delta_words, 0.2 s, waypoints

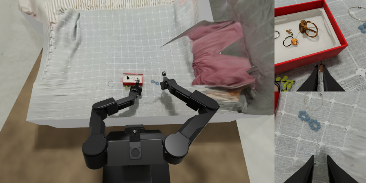R 241 1134 522, -10 94 33, 96 0 30, 25. L 20 1222 548, 23 65 73, 96 0 -30, 8. Camera 1235, 1 93 38, 100 -1 0

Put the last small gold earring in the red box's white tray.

R right 0 tipaway 0 open 1 L right 2 up 37 near 6 tipnear 3 cw 2 tipleft 1 close 2
